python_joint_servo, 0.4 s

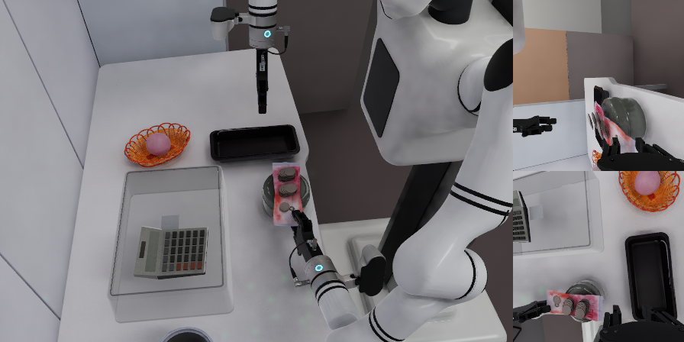R joints 40 78 -107 -110 -102 -95 243, 275 -157 209, 1 24 -97, -6 -97 -24, 37. L joints -21 -99 162 24 1 80 64, 223 85 77, 13 -95 -29, 3 29 -96, 30. Camera 360 596 855, -6 -65 -76, -100 10 0
right.servo_j([0.693, 1.366, -1.871, -1.919, -1.773, -1.656, 4.241])
right.gripper.move(0.037)
left.servo_j([-0.369, -1.732, 2.820, 0.413, 0.009, 1.400, 1.116])
left.gripper.move(0.030)

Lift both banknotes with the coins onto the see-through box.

left.servo_j([-0.371, -1.736, 2.820, 0.451, 0.009, 1.358, 1.114])
left.gripper.move(0.017)
